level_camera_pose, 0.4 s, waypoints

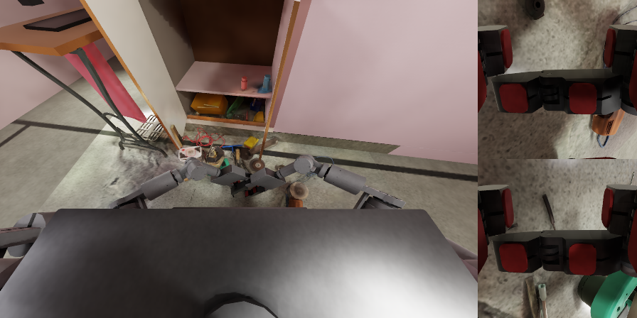R 7 845 279, -67 74 -8, -74 -67 -2, 106. L 91 845 337, 68 73 7, 73 -68 -3, 106. Base. Camera 931, 0 84 54, 100 0 0
R502711320433574492426433498106 L523711334568573507573432497106 B500500500

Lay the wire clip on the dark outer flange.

R502711320433574493426433498106 B518492500
